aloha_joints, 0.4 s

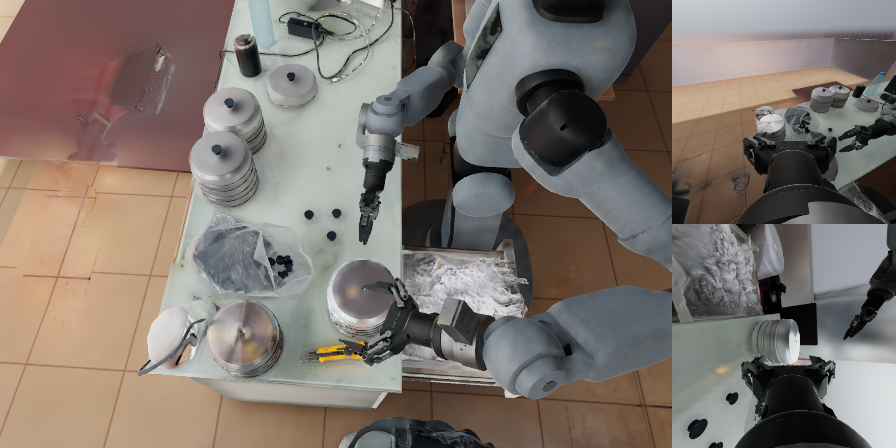R joints -58 79 -22 109 -66 25 -41, 286 263 130, 12 92 -37, 11 36 93, 102. L joints 141 -52 -114 -121 -53 35 51, 307 471 295, 77 -29 -57, -36 -93 0, 102. Camera 315 693 1059, 3 -46 -89, -100 -7 0
[2.470, -0.910, -1.989, -2.104, -0.925, 0.610, 0.897, 1.00, -1.019, 1.379, -0.388, 1.910, -1.152, 0.438, -0.708, 1.00]

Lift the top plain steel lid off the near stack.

[2.470, -0.910, -1.989, -2.104, -0.925, 0.610, 0.897, 1.00, -0.986, 1.380, -0.437, 1.894, -1.189, 0.464, -0.703, 1.00]
